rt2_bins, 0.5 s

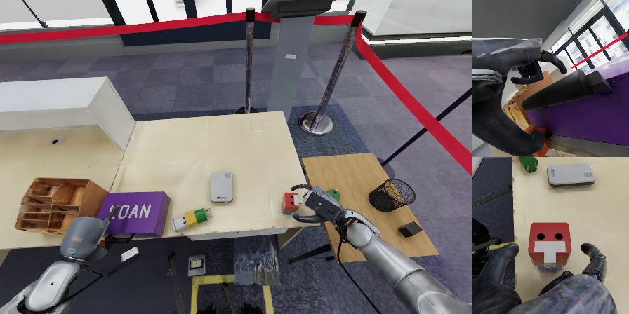R 434 -219 72, 12 77 -63, 99 -15 0, 80, tips 72 56 132, 65 164 132, 38 110 68, 21 117 74, -1 120 70. L 387 380 67, 60 17 -78, -79 22 -57, 104, tips 52 -37 125, 50 -182 136, 17 -116 74, -1 -125 83, -22 -128 77. Camera 227 -33 638, 58 1 -82, -3 -100 -3

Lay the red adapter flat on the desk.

0 128 128 128 128 128 128 63 128 128 128 128 128 128 128 128 128 128 128 128 128 128 128 129 137 129 129 128 128 0 128 128 128 128 128 128 128 128 128 128 128 128 128 128 128
